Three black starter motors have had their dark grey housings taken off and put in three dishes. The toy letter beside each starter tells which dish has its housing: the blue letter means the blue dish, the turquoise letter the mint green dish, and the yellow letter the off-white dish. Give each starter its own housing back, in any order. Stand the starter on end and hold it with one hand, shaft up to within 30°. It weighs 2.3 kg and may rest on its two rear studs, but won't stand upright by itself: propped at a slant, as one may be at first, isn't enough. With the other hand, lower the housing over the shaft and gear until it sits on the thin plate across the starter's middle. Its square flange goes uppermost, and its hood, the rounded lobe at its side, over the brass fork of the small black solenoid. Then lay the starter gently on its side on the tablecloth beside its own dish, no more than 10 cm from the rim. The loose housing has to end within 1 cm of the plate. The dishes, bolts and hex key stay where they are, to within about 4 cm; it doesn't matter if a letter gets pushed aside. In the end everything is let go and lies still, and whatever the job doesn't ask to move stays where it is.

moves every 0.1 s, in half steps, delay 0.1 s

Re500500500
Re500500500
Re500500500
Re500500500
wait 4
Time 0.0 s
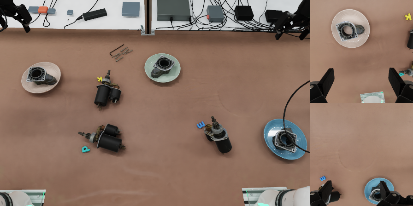C563 R623641386500600496600500501088e627570269 L370650399497599486598500482088e367581290

R502504494500504500470
R506508486500508500470
R513522466500520500471
R522532449502530500489
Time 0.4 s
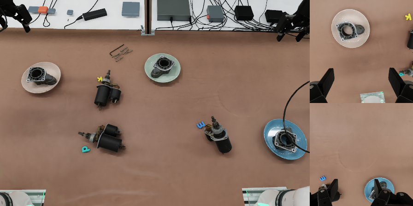C563 R623641385500600496600500499063e627570268 L370650399497599486598500482088e367581290

R532546421504546500500
R541554393504556498500
R550566363506570498500
R555574342506580498500
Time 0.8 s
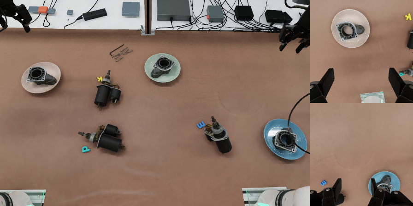C563 R628649378500600495598499478058e628569262 L370650399497599486598500482088e367581290

R559584328508586498500
R561590322510590498500
R559590326510588496500
R557590334510586496500
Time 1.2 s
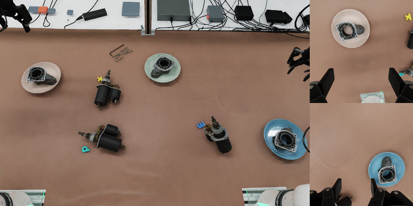C563 R637662357499600495579497439058e628568243 L370650399497599486598500482088e367581290

R548602353510574496500
R542616373510564496500
R533638397508550496500
R529652415506540496500
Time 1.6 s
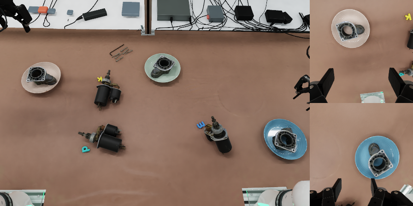C563 R645679337499600497552498415058e624570228 L370650399497599486598500482088e367581290

R522648437506530498500
R517640451504522498500
R513618470502516498500
R508602486500510498500
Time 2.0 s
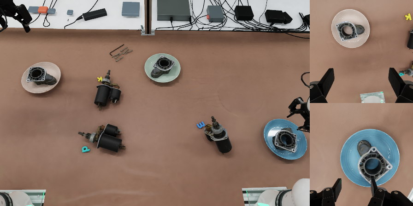C563 R648701327500600500540500408058e623570229 L370650399497599486598500482088e367581290

R508574496500508500500
R508554502
R506530502
R506514502
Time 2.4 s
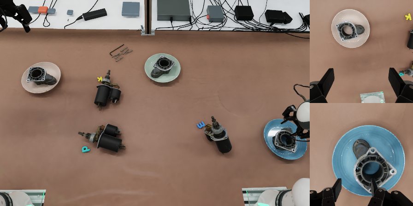C563 R648712325500600500539500408058e626568238 L370650399497599486598500482088e367581290

R504504502
R504498504
R504498504
R504498504
R504498502
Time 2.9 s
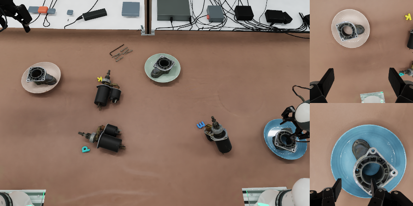C563 R649714325500600499538499408058e626568241 L370650399497599486598500482088e367581290

hold
hold
hold
hold
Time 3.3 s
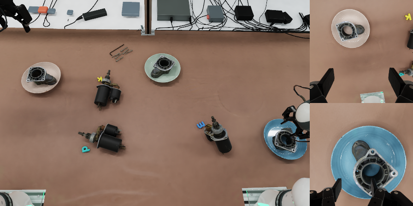C563 R649714326500600500536500407058e626568241 L370650399497599486598500482088e367581290

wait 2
R498510500
R500520500
R500546498
R500572496
R500588494
R498594494
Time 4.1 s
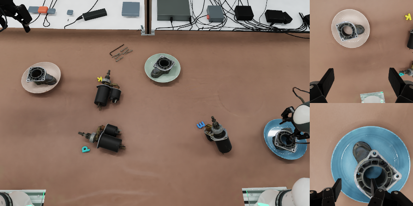C563 R650718326500600502535502406058e628568246 L370650399497599486598500482088e367581290

R498578496494496500500
R498562498494494502500
R496536502496494502500
R498518506498494500500
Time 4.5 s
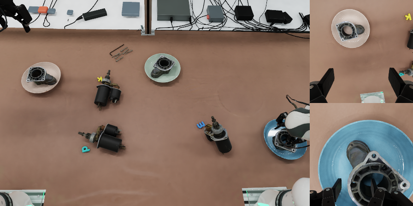C563 R650728325500600500534500406058e631569259 L370650399497599486598500482088e367581290

R496506508500492500460
R496502506500492500460
R494502504500492500460
R494502504500492500461
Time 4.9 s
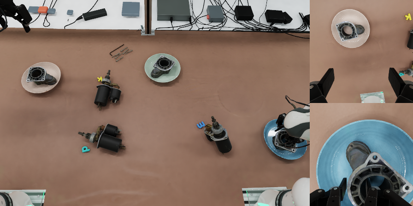C563 R650730325500600500534500406031e632569262 L370650399497599486598500482088e367581290

R494504502498494500477
R496504500498496500477
R498504500498498500477
R498504500
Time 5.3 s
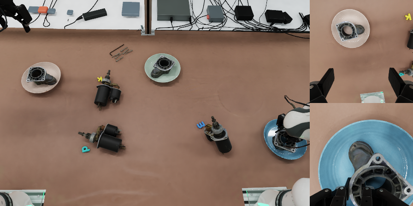C563 R650729326500600501536500407022e632569262 L370650399497599486598500482088e367581290

R498504498
R498504498
R498504498
R498490498
R498478498
R498444498
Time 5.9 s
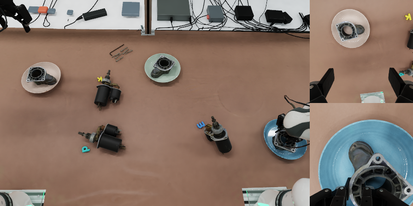C563 R650730326500600500536500407022e632569262 L370650399497599486598500482088e367581290

R500408500
R496356502502496500490
R494312502506492498490
R490282500510488496490
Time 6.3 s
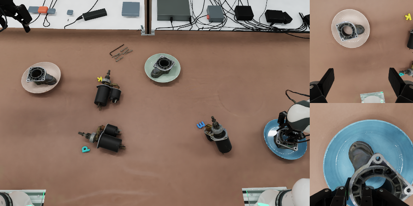C563 R648722326498600495538496408022e630569253 L370650399497599486598500482088e367581290

R486270494512486494490
R476286489510484494490
R468306489510482492490
R442352492508478492490
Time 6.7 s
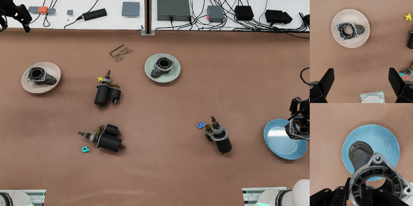C563 R644692327497600497544499410022e624571225 L370650399497599486598500482088e367581290

R418388498506476492490
R380432502504472494490
R348458505502472496490
R326474509502472498490
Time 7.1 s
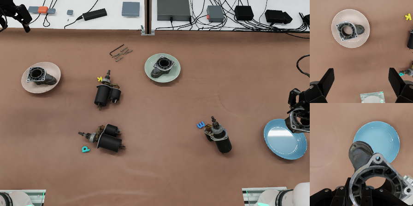C563 R630678328499600499558499419022e623576213 L370650399497599486598500482088e367581290

R318480509502472498490
R316482512502472500490
R315484518502474500490
R315488526502474500490
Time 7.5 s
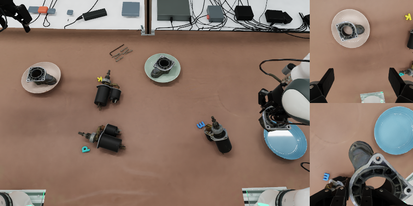C563 R602676327501600500573499432022e626575215 L370650399497599486598500482088e367581290

R313490532500474502490
R309492534500474502490
R307492534498474502490
R303492534498474504490
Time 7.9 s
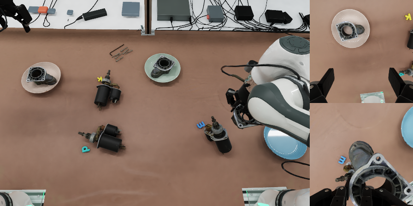C563 R575676329502600501584499446022e624571226 L370650399497599486598500482088e367581290

R303492534498474504490
R305490536498472502490
R309490538500472500490
R309490542502472498490
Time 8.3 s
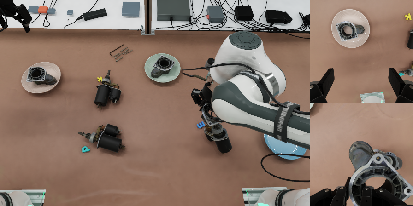C563 R545676330500600499593500463022e618569244 L370650399497599486598500482088e367581290

R309490544502472500490
R307488542502472500490
R309488542500472500490
R323500541500476498490
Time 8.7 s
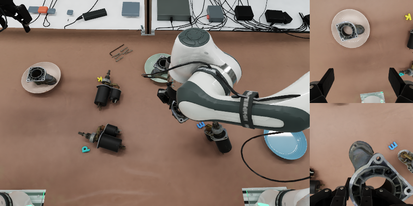C563 R517677333500600500598500481022e610572265 L370650399497599486598500482088e367581290

R337510539500478498490
R367546538500482498490
R393576537500484500490
R425614536502488498490
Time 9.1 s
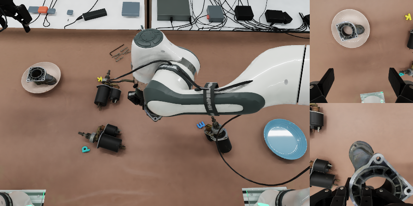C563 R493683334500600499600500497022e598582284 L370650399497599486598500482088e367581290

R443638536504490500490
R453640535506490502490
R459632533506492502490
R469604531506494502490
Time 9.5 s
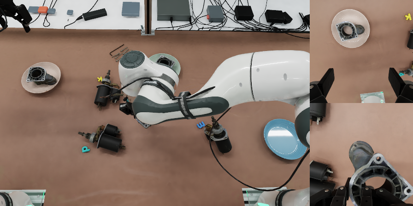C563 R484707335501600497600499505022e588595294 L370650399497599486598500482088e367581290

R475580531506496502490
R481552533508500504490
R487534534508500504490
R491516534508502504490
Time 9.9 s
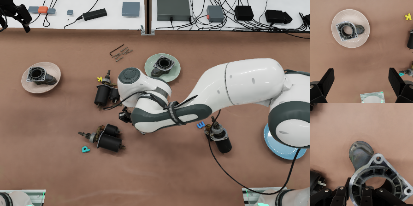C563 R482725335502600496600499508022e582605299 L370650399497599486598500482088e367581290

R493506532508502502490
R493500530508502502490
R493496530508502502490
R491494530508504504490
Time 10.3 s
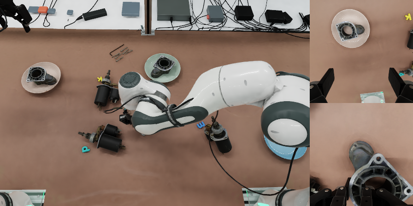C563 R482731335502600497600499509022e580608300 L370650399497599486598500482088e367581290

R493494528508504504490
R495494528508504502490
R497492526506504502490
R497492526506504502490
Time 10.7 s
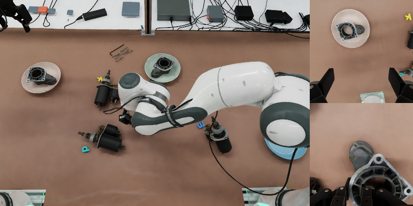C563 R481731336501600497600499509022e580608300 L370650399497599486598500482088e367581290

R497492526506504502490
R497492526506504502490
R497492522504506502490
R500490516
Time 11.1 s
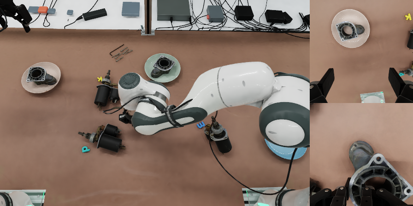C563 R481731337501600499600499509022e580608300 L370650399497599486598500482088e367581290

R500490510
R500490504
R500490500
R500492498
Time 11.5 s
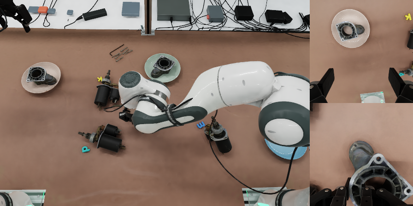C563 R481731339501600500600499507022e580609301 L370650399497599486598500482088e367581290

R500492496
R500494494
R502494496
R504496496
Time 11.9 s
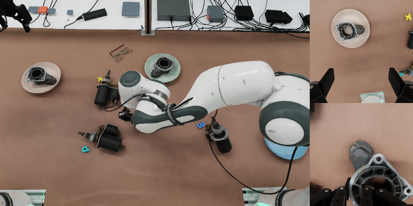C563 R480731339500600500600500507022e580609301 L370650399497599486598500482088e367581290

R504498498
R506498498
R506498498
R506498498
R506498498
R506498498
R506498498
R506498498
R504498498
R504498498
R504498498
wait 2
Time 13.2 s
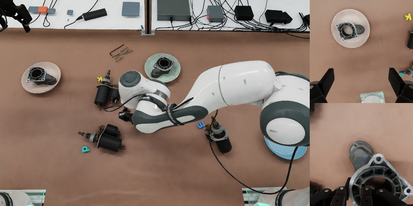C563 R481730339500600500600500507022e580608301 L370650399497599486598500482088e367581290

hold
hold
hold
hold
R500500502500500500522
